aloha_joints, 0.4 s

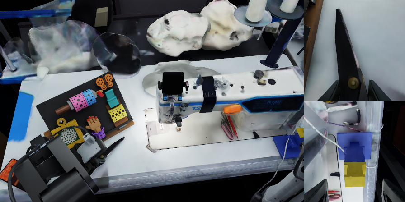R joints -45 98 91 -82 0 46, 219 -432 166, 1 -1 -100, -100 2 -1, 60. L joints 35 97 42 -39 45 98, 256 245 22, 37 -60 -71, -87 -49 -3, 30. Camera -95 109 820, 58 -7 -81, -13 -99 0
[0.618, 1.688, 0.734, -0.679, 0.787, 1.704, 0.31, -0.788, 1.719, 1.596, -1.438, -0.002, 0.794, 0.61]

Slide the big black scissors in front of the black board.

[0.623, 1.700, 0.747, -0.721, 0.853, 1.700, 0.12, -0.788, 1.719, 1.596, -1.438, -0.002, 0.794, 0.62]
